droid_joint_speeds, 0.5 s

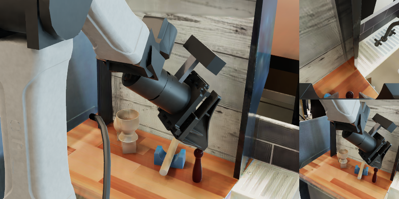R joints 10 97 51 -5 34 37, 390 -2 96, 62 -45 -64, -61 -79 -4, 39. Camera -209 -288 531, 74 48 -47, 54 -84 0

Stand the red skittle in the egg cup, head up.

[0.00, 0.09, -0.01, 0.07, -0.01, 0.00, 0.47]
